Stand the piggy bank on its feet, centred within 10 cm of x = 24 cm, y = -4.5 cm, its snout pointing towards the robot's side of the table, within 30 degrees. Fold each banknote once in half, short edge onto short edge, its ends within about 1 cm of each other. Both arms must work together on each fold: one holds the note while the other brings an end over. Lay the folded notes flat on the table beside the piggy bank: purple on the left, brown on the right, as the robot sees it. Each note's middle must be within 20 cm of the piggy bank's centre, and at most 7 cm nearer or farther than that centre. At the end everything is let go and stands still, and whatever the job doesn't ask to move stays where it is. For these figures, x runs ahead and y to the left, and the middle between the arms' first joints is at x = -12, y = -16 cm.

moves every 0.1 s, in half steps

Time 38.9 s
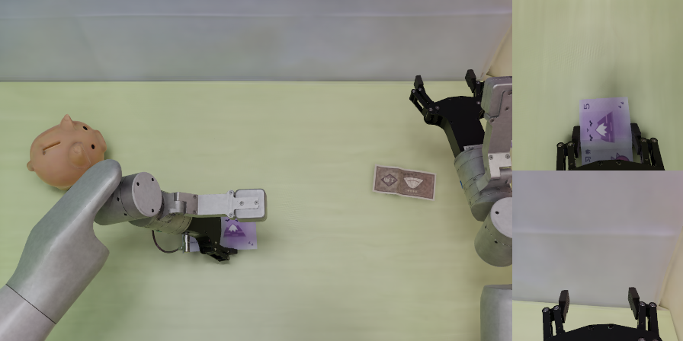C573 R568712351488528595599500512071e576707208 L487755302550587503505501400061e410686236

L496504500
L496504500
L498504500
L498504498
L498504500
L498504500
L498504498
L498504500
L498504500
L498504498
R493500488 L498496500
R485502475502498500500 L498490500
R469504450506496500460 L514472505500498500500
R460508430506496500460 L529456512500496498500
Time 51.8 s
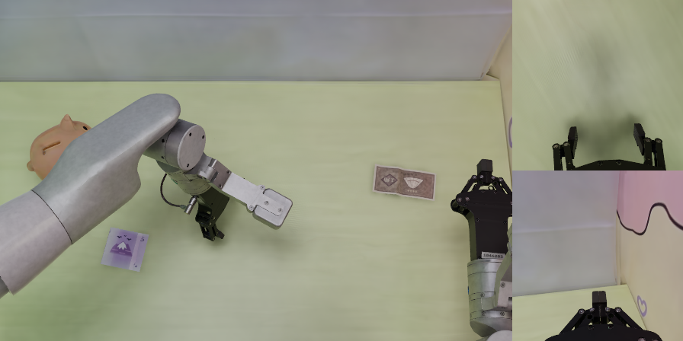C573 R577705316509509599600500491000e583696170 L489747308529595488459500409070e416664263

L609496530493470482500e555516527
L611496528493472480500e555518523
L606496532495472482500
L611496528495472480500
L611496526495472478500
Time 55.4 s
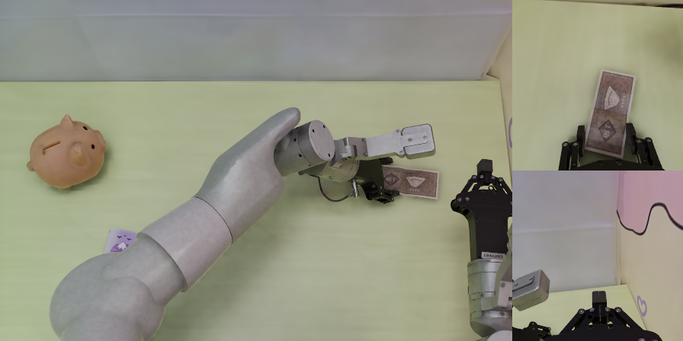C573 R577705316509509599600500491000e583696170 L555754325564576508513500401051e459681265

L496504500
L496504500
L496504500
L496504500
L496504500
L496504500
L494500500
L494498500
L486492499500496500500
L480488497500492500500
L468488492500484498500
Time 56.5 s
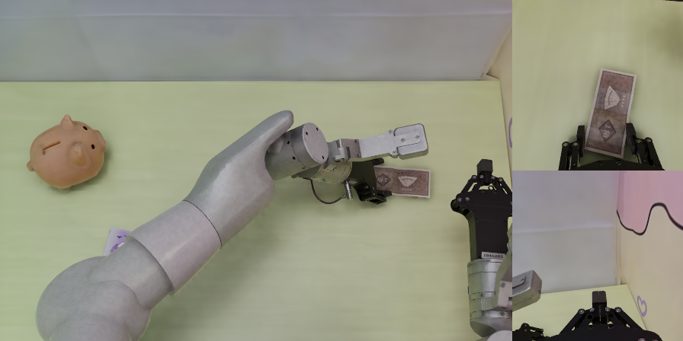C573 R577705316509509599600500491000e583696170 L550754325562577512518501402051e454682264

L460488490500480498500
L451494485500478498500
L453492485500478496500
L461498486498482496500
L470500490500486498500
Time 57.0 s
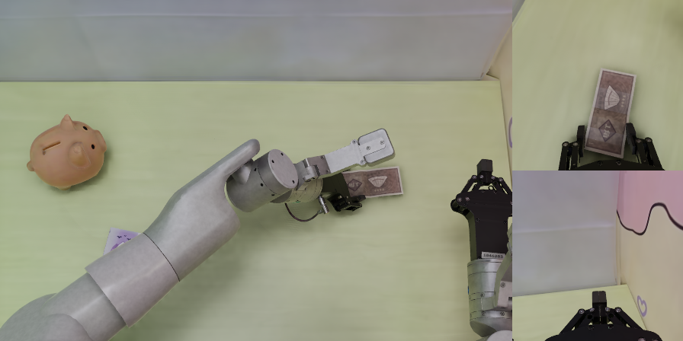C573 R577705316509509599600500491000e583696170 L538754322559577524536501407051e441689256

L488498493500492498500
L498498496
L502496498500498498521
L502494500500500498521
L504488498500500498514
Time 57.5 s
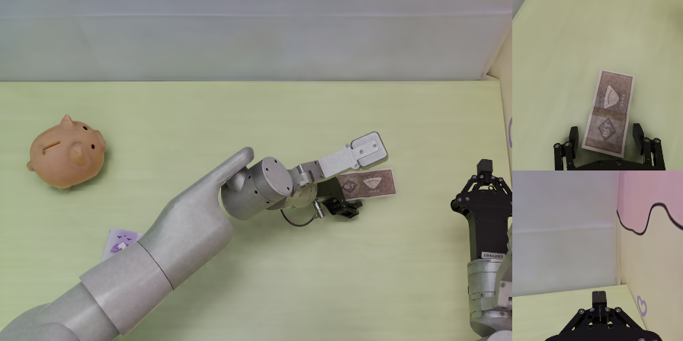C573 R577705316509509599600500491000e583696170 L536755321558577525539501408069e439690254

L504480500
L508466500498508502500
L508458502498516506500
L510452509499526514500
L510456507497536522500
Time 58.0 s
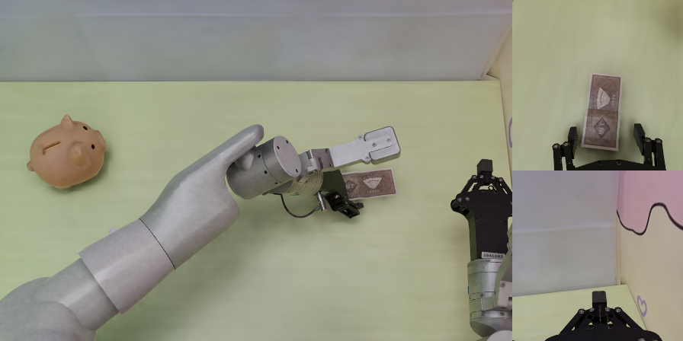C573 R577705316509509599600500491000e583696170 L537748320555583513525499403070e440684261

L509462511499530518500
L505472512501522512500
L504486504500512506500
L504488506
L504494500
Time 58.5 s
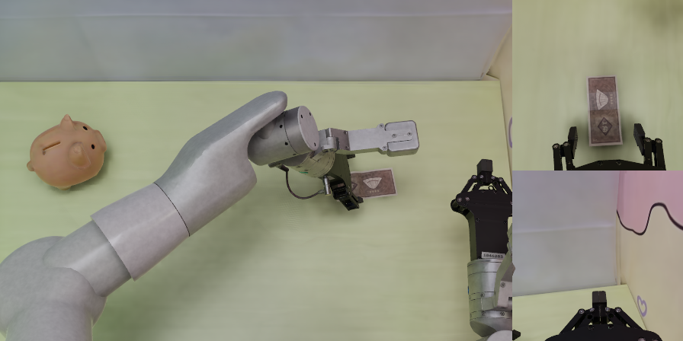C573 R577705316509509599600500491000e583696170 L537744321549587506512500401070e444675269

L504494500
L504494500
L504496500
L504498498
hold
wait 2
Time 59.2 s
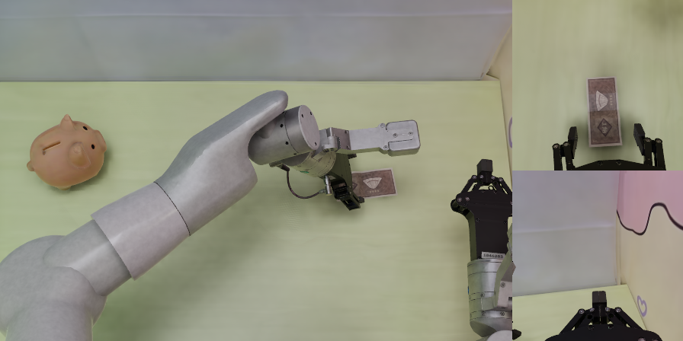C573 R577705316509509599600500491000e583696170 L538744321549587506512500401070e445674269

L506504500500500498489
L512510503500498498489
L518526503498498500493
L526536501
L522540501
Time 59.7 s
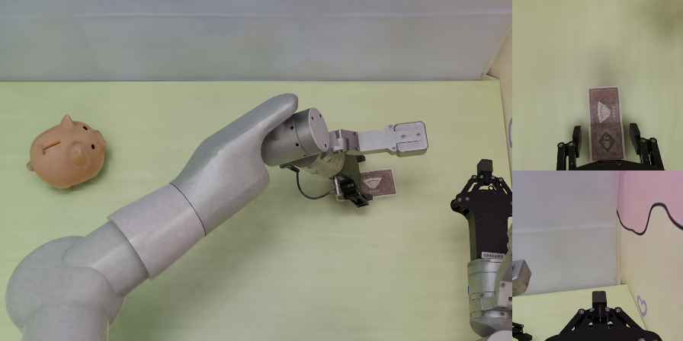C573 R577705316509509599600500491000e583696170 L542748322550586506512500401060e449676269

L514540501
L504534500
L500528498
L498520498
L498512498
